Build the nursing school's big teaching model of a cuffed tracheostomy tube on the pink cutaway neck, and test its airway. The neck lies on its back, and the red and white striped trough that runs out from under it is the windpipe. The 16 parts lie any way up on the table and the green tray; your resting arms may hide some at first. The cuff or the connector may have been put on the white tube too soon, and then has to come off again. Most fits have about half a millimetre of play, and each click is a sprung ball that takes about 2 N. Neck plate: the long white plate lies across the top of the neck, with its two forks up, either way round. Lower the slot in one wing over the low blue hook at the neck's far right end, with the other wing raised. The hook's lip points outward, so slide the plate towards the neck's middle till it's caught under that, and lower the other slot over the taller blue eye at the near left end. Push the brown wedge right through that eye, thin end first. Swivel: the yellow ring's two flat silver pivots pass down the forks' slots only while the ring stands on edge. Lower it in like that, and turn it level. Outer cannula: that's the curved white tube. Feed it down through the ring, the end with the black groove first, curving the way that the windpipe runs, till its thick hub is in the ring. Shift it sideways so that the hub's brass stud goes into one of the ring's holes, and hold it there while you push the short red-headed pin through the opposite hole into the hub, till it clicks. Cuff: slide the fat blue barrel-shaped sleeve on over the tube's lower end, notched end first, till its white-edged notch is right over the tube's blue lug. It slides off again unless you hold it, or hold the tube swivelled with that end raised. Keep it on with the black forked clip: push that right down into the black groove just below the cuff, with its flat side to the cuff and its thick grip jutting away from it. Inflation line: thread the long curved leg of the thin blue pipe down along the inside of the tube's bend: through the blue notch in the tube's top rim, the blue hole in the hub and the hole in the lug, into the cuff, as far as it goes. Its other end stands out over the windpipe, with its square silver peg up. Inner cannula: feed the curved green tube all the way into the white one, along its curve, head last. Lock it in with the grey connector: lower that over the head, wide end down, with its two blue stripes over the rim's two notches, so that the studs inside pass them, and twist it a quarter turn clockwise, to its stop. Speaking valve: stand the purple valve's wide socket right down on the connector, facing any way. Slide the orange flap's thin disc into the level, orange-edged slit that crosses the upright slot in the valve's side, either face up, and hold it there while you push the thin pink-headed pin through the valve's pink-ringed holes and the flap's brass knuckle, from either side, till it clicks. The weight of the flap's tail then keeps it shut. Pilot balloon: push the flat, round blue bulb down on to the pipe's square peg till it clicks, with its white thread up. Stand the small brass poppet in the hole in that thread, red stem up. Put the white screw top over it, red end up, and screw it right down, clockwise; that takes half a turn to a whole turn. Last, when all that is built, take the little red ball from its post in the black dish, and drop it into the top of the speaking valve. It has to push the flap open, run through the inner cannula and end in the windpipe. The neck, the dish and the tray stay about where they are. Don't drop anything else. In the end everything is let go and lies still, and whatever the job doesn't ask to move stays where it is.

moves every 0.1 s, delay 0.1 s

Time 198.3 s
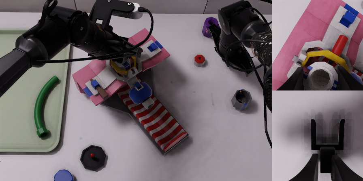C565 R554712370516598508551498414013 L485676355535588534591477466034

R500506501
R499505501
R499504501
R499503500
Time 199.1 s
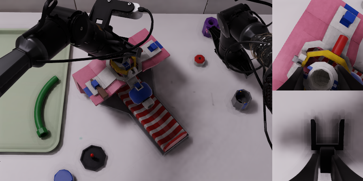C565 R555714370517598508551498414013 L485676355535588534591477466034

hold
R499501500500500500514
R500501500500500500512
R498493499500500500508
R497486498
R495477497
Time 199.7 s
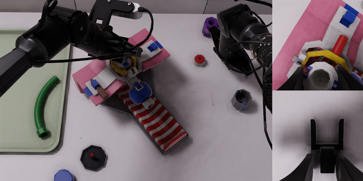C565 R555714370517598508551498414024 L485676355535588534591477466034

R494469496
R494474497
R495482499
R496489500
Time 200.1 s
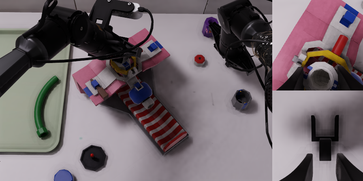C565 R554708369518598509551498414024 L485676355535588534591477466034

R496492500
R496492500
R497493500
R498495500
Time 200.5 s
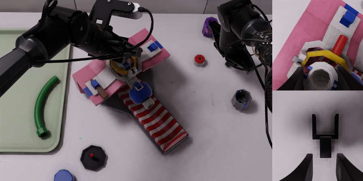C565 R553707369518598508551498414024 L485676355535588534591477466034

R499498500
hold
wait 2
R501501499498489496500
R503502499497479492500
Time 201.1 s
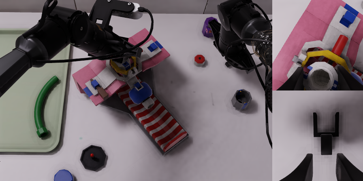C565 R553706369517598509551499414024 L485676355535588534591477466034

R505501499495467487500
R507500499493459483500
R507498497491455480500
R507496496489453479500
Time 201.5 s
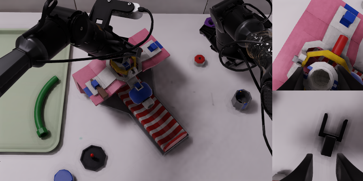C565 R554705369525596512577488438024 L485676355535588534591477466034

R508495495487454478500
R508493496486454477500
R509494497485455476500
R509496499484455476500
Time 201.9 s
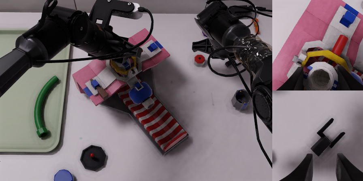C565 R555702368539591516592463487024 L485676355535588534591477466034

R510499500482456476500
R511501501481456475500
R512503500479458474500
R513506500477459472500
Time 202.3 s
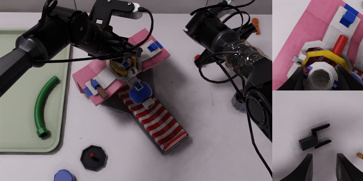C565 R558700369550583523574445539024 L485676355535588534591477466034

R512506499475460472500
R511505498474461471500
R507504497473462471500
R504503497473463471500
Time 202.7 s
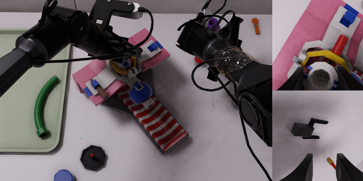C565 R560699370561574528530445578024 L485676355535588534591477466034

R498506497472462473500
R494509497471462474500
R489514497472464478500
R486519498473466481500
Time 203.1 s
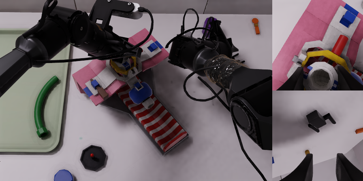C565 R558699370567565535481470593024 L485676355535588534591477466034

R486520499477472486500
R487520499481476490500
R492515499488485494500
R497512499494492497500
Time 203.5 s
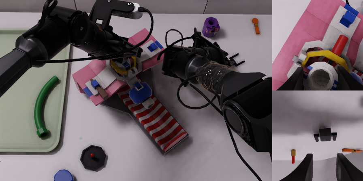C565 R553703370566565539452496587024 L485676355535588534591477466034

R500509499497496498500
R501509499498497498500
R501508499498497499500
R500508499498498499500
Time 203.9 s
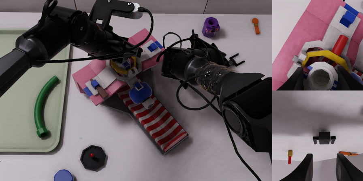C565 R553704370565565540449499586024 L485676355535588534591477466034

R500507499
R501504499
R500502500
hold
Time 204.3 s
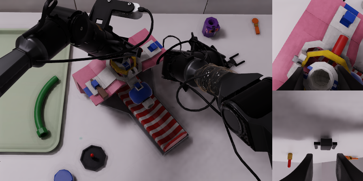C565 R553705370565565539447501585024 L485676355535588534591477466034

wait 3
R505503503500500501500
R510506505499500503500
R512508506498501503500
R512507505498501502500
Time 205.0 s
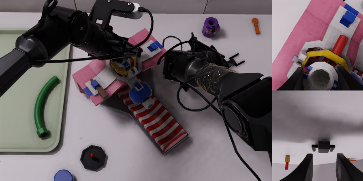C565 R553707371563566540446500584024 L485676355535588533591477466034

R510506504
R508505504500501502500
R507505505
R507504505
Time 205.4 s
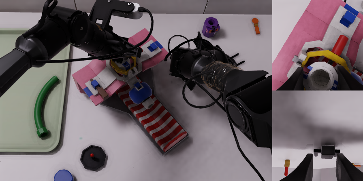C565 R556709372563568538447501585024 L485676355535588533591477466034

R507504505
R508504504501502501500
R506503504
R504501503
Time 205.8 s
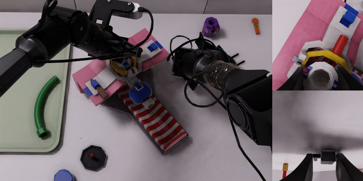C565 R558710373562568538447501584024 L485676355535588533591477466034

R502499503
R502498503
R501498503
R501498503
R501498503
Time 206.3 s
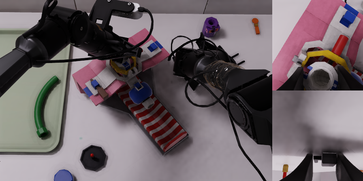C565 R558711373562568538447502585024 L485676355535588533591477466034

R501499502
hold
hold
hold
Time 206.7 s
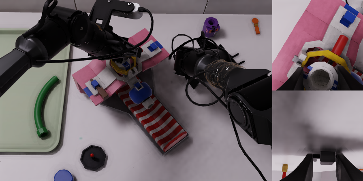C565 R559711374562568538448500585024 L485676355535588533591477466034

hold
R500500500500500500482
R500500500500500500482
R500500500500500500493
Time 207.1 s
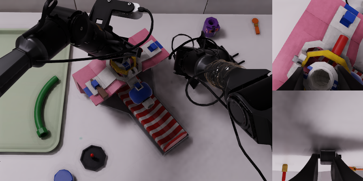C565 R559711374562568538448500585013 L485676355535588533591477466034

R500500500500500500494
R500500500500500500494
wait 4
R502486499501501501490
R503471498501503503490
R509467495507513514490
R515468490512522524490
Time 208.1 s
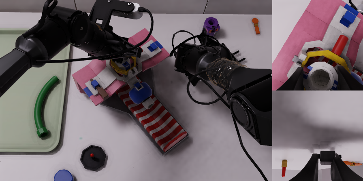C565 R558708374561569539448498586013 L485676355535588533591477466034

R508472483514524534490
R496474478514522540490
R466480469510505539490
R441486463506489535490
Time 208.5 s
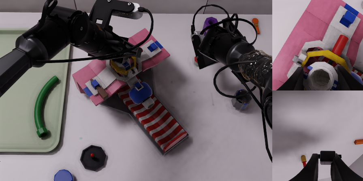C565 R563696369543582537478470593013 L485676355535588533591477466034

R427493457506484533490
R423496455506485533490
R433490458508499538490
R442484462508511543490
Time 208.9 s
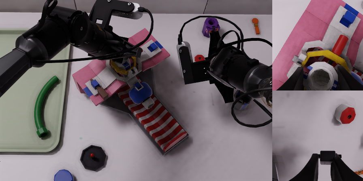C565 R544693356505589546481456588013 L485676355535588533591477466034

R453475467504521546490
R459470470501524547490
R460467469502524550490
R459466467505522553490
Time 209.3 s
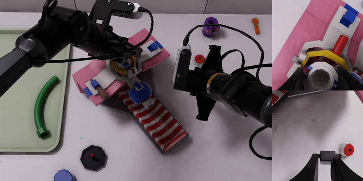C565 R530687344474580554523451584013 L485676355535588533591477466034

R456472466504521551490
R455477466501521549490
R460490472497521543490
R466500478494520539490
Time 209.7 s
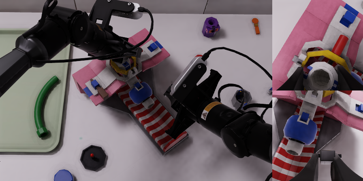C565 R516682331450558564564475573013 L485676355535588533591477466034

R475509493495514526490
R483514504497508514490
R491510506500503506490
R495503504501501503490
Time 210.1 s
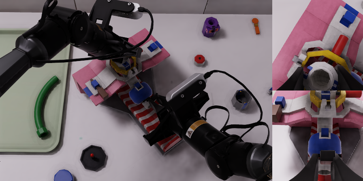C565 R507686328446548569578498563013 L485676355535588533591477466034

R496496502
R497495501
R498496501
R498496501
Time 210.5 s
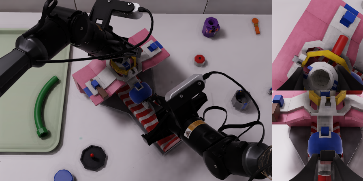C565 R507687329446547569578499562013 L485676355535588533591477466034

R498496501
R498498500
hold
hold
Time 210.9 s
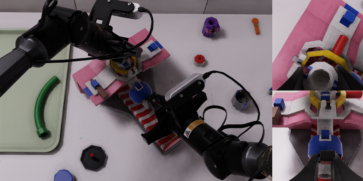C565 R506686329445546570578499562013 L485676355535588533591477466034

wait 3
R501500499
R502501497500500499490
R503502497
R504502496500501498490
R504504498
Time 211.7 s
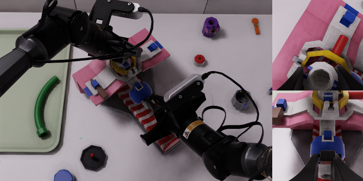C565 R506686329445546569578499563013 L485676355535588533591477466034

R504507499499501499490
R504508500
R503509501
R502508501
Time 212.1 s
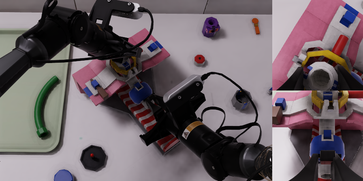C565 R506687329445546570578498562013 L485676355535588533591477466034

R502507502
R501505503
R500503504
R500501504
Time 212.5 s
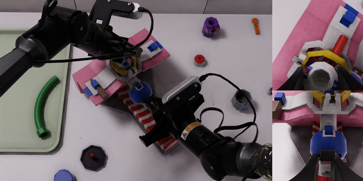C565 R505689329445547569578498563013 L485676355535588533591477466034

R501500503
R502500502
R502500502
R501500501
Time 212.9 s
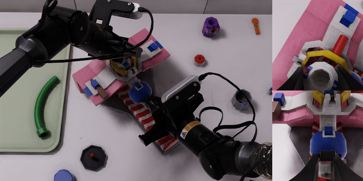C565 R505689329445547569578498563013 L485676355535588533591477466034

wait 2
R501500501
R502500502500501500490
R501500502
R499501501
